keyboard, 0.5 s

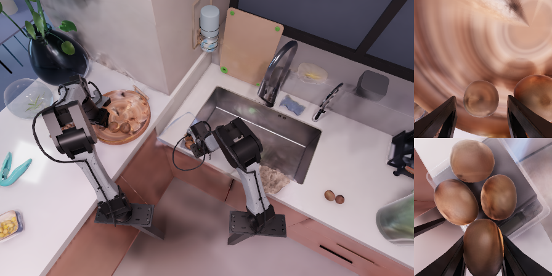R -14 1040 483, -21 92 34, 84 -1 55, 37. L -447 908 536, -2 100 3, 97 2 -24, 56. Camera 1094, 2 89 46, 100 -2 0

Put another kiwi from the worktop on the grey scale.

R> x3 L> x1
